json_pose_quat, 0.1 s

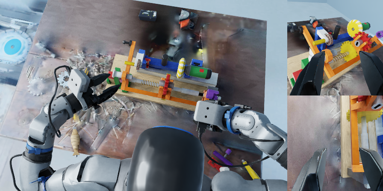R 209 -74 140, 23 61 -76, 96 -4 26, 43. L 239 174 186, 72 -67 -18, -62 -74 27, 44. Camera -1 41 859, 31 6 -95, 19 -98 0
{"right": {"position": [0.209, -0.074, 0.140], "rotation": [0.135, -0.648, -0.679, -0.319], "gripper": 0.043}, "left": {"position": [0.239, 0.174, 0.186], "rotation": [0.313, 0.747, -0.181, 0.558], "gripper": 0.044}}

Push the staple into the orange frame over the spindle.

{"right": {"rotation": [0.134, -0.648, -0.678, -0.320]}, "left": {"position": [0.228, 0.201, 0.169], "rotation": [0.278, 0.785, -0.149, 0.534]}}
